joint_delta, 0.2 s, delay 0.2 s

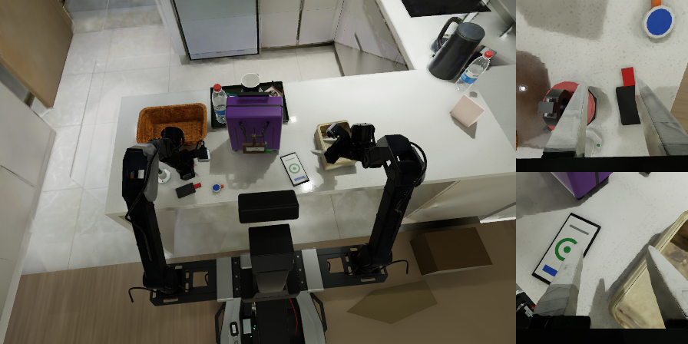R joints -3 115 -45 -27 34 -31, 427 -248 127, 60 54 -59, 67 -74 0, 59. L joints -8 123 -79 32 -15 73, 390 239 99, 15 -30 -94, -98 -16 -10, 42. Camera -141 27 1065, 46 -3 -89, -10 -100 -2

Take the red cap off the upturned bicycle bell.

R500500500500500500501 L429650031884766510498
